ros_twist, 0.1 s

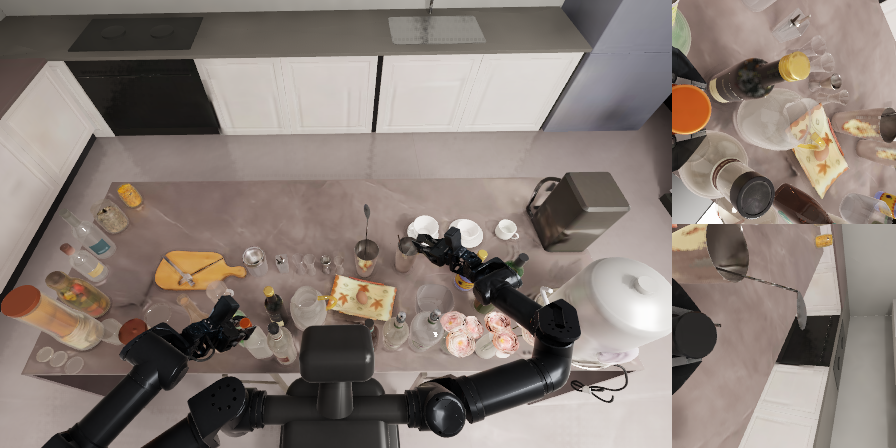R 554 -293 229, 67 66 -34, 71 -71 2, 28. L 237 264 276, 45 -46 -76, -72 -70 0, 30. Camera -100 -13 1297, 57 1 -82, 0 -100 -1

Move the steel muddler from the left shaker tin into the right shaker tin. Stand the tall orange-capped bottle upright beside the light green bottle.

right_twist: {linear: {x: 0.000, y: 0.000, z: 0.000}, angular: {x: 0.00, y: 0.00, z: 0.00}}
right_gripper: {position: 0.000}
left_twist: {linear: {x: 0.004, y: 0.001, z: 0.002}, angular: {x: 0.00, y: 0.00, z: 0.00}}
left_gripper: {position: 0.000}
